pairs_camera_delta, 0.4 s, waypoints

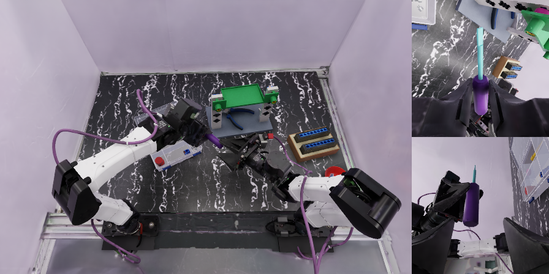R 59 37 854, -74 -56 38, -5 60 80, 74. L 1 -10 868, 34 -9 94, 52 -81 -26, 22. Camera 939, -2 -51 -86

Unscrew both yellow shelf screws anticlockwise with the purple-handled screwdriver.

R: position x=-3 y=-5 z=-6 rotation rx=+1.1 ry=-0.3 rz=-0.2 | L: position x=-14 y=-7 z=+7 rotation rx=+1.1 ry=-3.7 rz=-0.9 grip=-12
